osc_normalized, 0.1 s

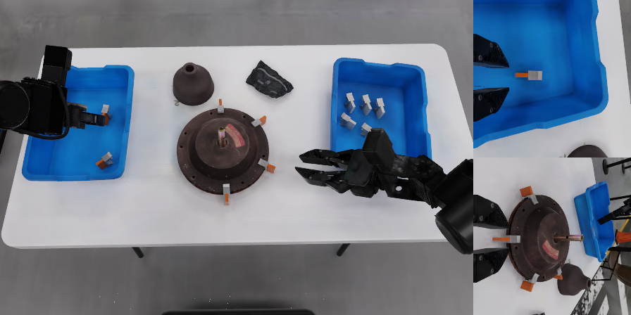R 424 -148 135, 35 76 -55, 91 -41 0, 25. L 569 353 85, 39 -6 -92, -15 -99 0, 25. Camera 147 5 864, 38 -1 -93, -1 -100 0

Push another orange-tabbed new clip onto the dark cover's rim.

[0.000, 0.000, 0.000, 0.000, 0.000, 0.000, 0.52, 0.010, 0.003, -0.015, 0.000, 0.000, 0.000, 0.52]
